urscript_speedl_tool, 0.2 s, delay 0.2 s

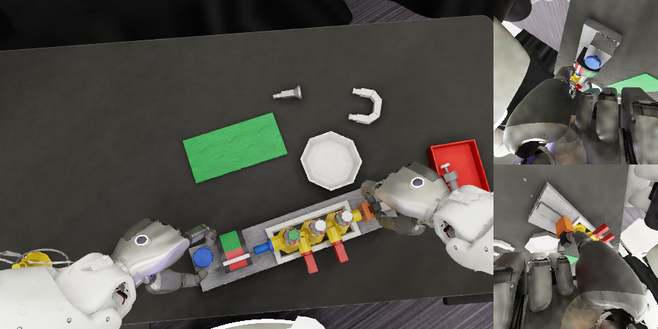R 236 866 139, -17 98 -6, 34 0 -94, 13, tips -46 -88 195, -43 -107 194, -28 -76 99, -8 -78 92, 10 -84 81. L -75 834 46, 49 86 -10, 20 0 98, 42, tips -47 74 201, -45 125 201, -19 77 101, 2 79 94, 19 86 84. Camera 956, 0 97 25, 100 0 0

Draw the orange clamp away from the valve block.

speedl(in_tool([0.010, 0.000, -0.002, 0.00, 0.00, 0.00]), a=5) # right
rq_move(255) # right
set_thumb([0.000, 0.000, 0.000]) # right
set_index([0.000, 0.000, 0.000]) # right
set_middle([0.000, 0.000, 0.000]) # right
set_ring([0.000, 0.000, 0.000]) # right
set_little([0.000, 0.000, 0.000]) # right
speedl(in_tool([0.000, 0.000, 0.000, 0.00, 0.00, 0.00]), a=5) # left
rq_move(136) # left
set_thumb([0.000, 0.000, 0.000]) # left
set_index([0.000, 0.000, 0.000]) # left
set_middle([0.000, 0.000, 0.000]) # left
set_ring([0.000, 0.000, 0.000]) # left
set_little([0.000, 0.000, 0.000]) # left
